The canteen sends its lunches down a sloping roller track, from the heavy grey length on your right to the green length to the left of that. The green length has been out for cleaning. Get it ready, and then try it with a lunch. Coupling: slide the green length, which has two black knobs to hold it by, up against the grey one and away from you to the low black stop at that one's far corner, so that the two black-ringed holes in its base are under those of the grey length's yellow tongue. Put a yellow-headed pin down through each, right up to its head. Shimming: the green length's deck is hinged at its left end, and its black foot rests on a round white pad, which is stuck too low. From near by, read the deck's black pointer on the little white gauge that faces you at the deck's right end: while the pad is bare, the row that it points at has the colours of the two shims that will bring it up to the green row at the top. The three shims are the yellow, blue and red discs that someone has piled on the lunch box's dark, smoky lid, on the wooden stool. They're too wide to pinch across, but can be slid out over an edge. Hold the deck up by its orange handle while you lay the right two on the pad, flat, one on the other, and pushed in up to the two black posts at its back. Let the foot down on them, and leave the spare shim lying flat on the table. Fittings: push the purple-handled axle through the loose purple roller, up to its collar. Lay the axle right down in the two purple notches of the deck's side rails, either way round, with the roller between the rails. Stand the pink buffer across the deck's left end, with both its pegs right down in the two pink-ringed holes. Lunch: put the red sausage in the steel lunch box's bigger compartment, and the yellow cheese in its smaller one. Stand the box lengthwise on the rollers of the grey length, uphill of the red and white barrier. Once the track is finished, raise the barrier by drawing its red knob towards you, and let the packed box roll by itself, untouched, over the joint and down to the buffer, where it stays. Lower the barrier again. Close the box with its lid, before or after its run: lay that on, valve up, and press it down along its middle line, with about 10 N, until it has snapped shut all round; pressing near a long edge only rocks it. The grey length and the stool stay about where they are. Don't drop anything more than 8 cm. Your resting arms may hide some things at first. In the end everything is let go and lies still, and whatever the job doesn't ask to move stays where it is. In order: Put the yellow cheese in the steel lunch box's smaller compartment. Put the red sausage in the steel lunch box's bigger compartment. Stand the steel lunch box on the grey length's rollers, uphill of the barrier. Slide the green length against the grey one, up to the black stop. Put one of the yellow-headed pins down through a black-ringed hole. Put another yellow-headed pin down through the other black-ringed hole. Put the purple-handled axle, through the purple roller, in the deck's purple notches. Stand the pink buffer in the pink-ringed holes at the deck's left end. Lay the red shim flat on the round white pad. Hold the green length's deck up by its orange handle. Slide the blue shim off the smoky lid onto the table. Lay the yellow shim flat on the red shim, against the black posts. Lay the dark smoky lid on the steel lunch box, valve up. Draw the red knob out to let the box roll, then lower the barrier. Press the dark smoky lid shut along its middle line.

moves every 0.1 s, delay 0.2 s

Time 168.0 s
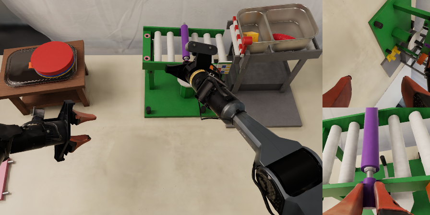C559 R520667383483553583596527503014 L453667330565560547527425560056

R498512497
R499512497
R499510497
R499510497
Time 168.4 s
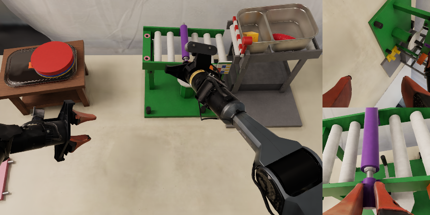C559 R520667383482553583596527503014 L453667330565560547527425560056

R499510495
R498511492
R499511493
R500511494497500499490
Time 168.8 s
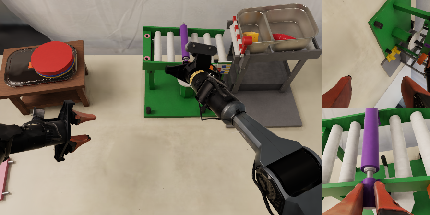C559 R520667383482553583596527504014 L453667330565560547527425560056

R500511494497500499490
R500511494496501499490
R500510495497501499490
R500510495497501499490
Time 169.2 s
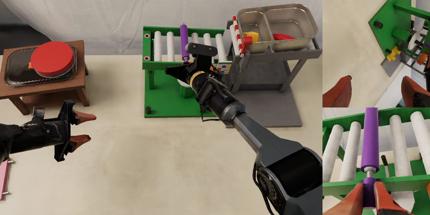C559 R520667382482552583596527504014 L453667330565560547527425560056

R500510495497501499490
R500510495497501499490
R500510495497501499490
R499511494497500499490
R499512493497500498490
R499512493497500498490
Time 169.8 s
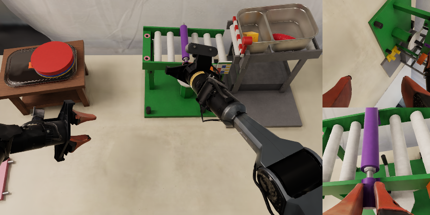C559 R520667382481552583596528504014 L453667330565560547527425560056

R499511494497501499490
R499506497
R500498498
R500497498
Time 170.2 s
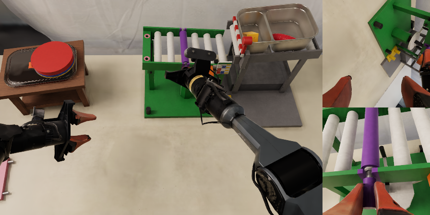C559 R520671380482555582596527503014 L453667330565560547527425560056

R500497499
R500497498
R500497498
R499501499 L480508494503501510500
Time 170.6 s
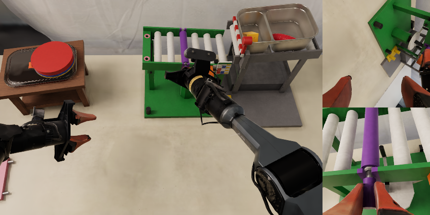C559 R520672380482555582596527503014 L453667330565560547527425560056

R499506500 L460517488507502520500
R499511500 L445524483508505527500
R499514501 L440529481506506530500
R499509501 L439529481504507530505
R500505501 L439529480502508529505
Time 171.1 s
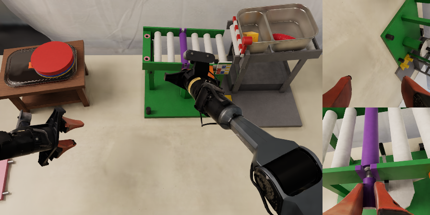C559 R520674380483555582597526503014 L441670326554569549543428554056

R500505501 L440529480500510528505
R500505501 L440528479498511528500
R500505501498500500517 L440528479495513526500
R500505501498500500517 L439529479493513525500
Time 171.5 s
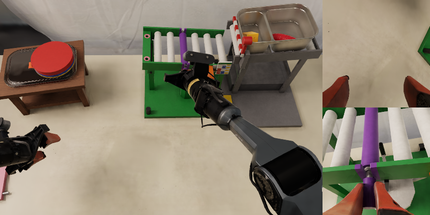C559 R520674380483554582597526503014 L421678320534581547568444547062

R501495486499500500512 L439529480491515523500
R503475471 L438527481490516523500
R491462466507489503500 L438527481489518521500
R479456468511479505500 L438526481488519520500
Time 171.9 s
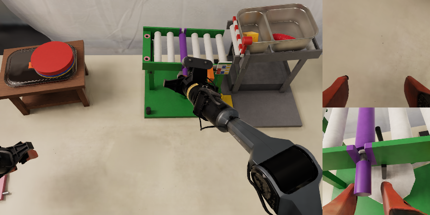C559 R520679376483559579597525502029 L402687312518592536586468539062

R463459471514468508506 L438526481487521518500
R455462473515462509506 L439525481486522517500
R453463474515460510506 L459518487490516511500
R454464473515459510500 L479511494495509506500
